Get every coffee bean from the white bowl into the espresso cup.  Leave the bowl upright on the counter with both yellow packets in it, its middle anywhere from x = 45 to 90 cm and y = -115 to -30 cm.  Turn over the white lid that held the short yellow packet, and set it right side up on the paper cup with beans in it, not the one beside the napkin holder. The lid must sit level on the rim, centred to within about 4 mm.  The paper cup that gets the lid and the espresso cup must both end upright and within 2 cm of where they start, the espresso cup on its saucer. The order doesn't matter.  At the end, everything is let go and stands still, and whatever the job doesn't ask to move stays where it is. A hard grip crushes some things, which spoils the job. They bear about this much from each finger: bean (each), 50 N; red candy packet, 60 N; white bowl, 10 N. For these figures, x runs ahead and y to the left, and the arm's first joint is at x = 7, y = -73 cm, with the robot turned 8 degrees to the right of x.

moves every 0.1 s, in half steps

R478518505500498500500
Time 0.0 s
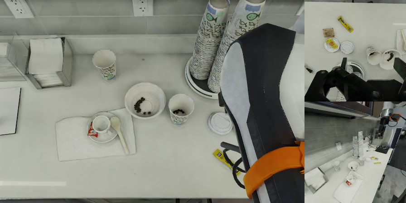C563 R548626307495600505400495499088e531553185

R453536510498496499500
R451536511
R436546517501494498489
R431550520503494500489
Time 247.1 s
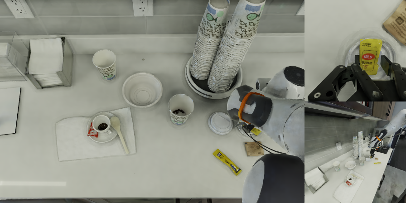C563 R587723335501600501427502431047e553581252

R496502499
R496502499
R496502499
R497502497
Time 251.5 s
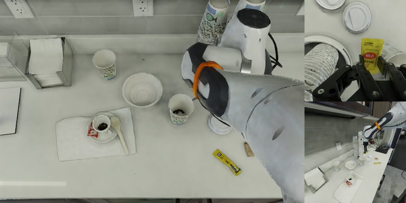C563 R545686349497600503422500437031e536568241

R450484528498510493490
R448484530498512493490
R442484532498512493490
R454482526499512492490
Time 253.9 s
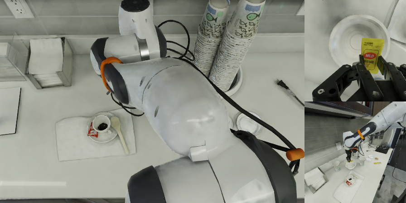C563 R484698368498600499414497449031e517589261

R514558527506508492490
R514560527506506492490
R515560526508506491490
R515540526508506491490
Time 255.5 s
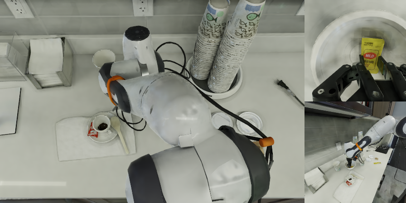C563 R484722368498600498413497450031e515601267

R522492524506504492490
R522490524508504491490
R520490522506504492490
R522490521506504492490
R522490521506504492490
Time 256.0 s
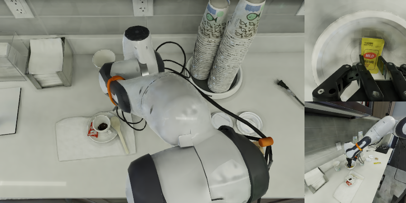C563 R484722369499600499413498451031e515602268

R519490518506504492490
R512490513507504495490
R506492508
R502496501
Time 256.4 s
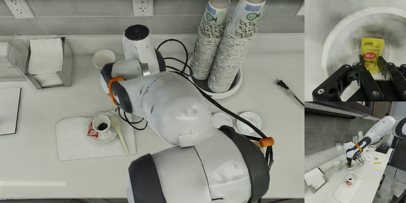C563 R486721372501600502412502452031e515602268

R500496497
R498496496
R500498494
R500498494
R501498496
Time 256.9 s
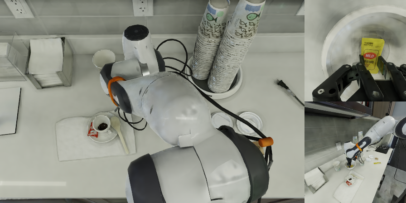C563 R486721372501600502412502452031e515602268

R501498496
R501498496
R501498496
R501498496
R501498496
R501498496
R501498496
R501496496
R500498497
hold
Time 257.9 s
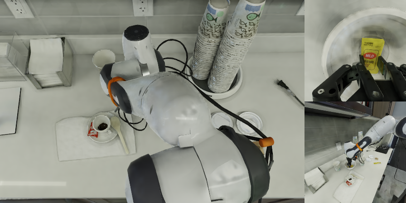C563 R486721371501600502412502452031e515601267

hold
hold
hold
R500500500499500502514
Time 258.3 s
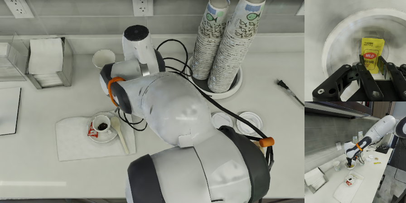C563 R486721371501600502412502452031e515601267

R500500500499500502511
R500500500499500502511
R500500500499500502506
hold
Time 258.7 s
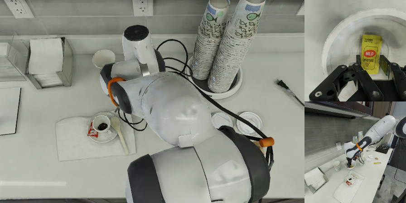C563 R486721371501600502412502452042e515601267

hold
hold
hold
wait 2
R496500499
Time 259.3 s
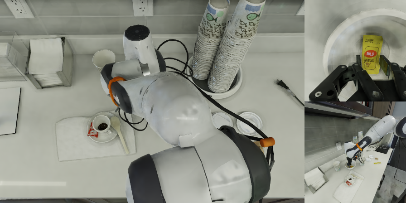C563 R487721371501600502412502453043e515601267

R496470499500500500473
R497440500500498500473
R498402499
R498374493497498500506
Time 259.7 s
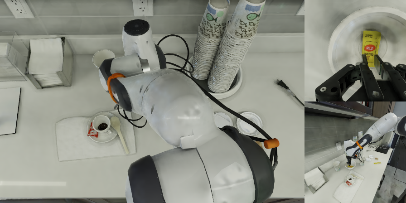C563 R487714373501600503412502453020e516598266

R503380484496498499521
R505398478496498499524
R519434450496496499516
R528466424497492500507
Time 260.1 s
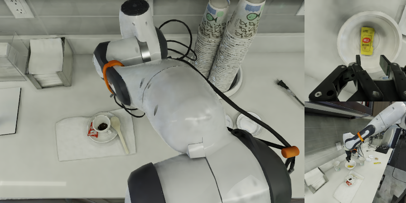C563 R488698371502600503412503453043e517589261

R527488425494492500500
R529496414499492502500
R527498410502492501500
R527498400503490503500
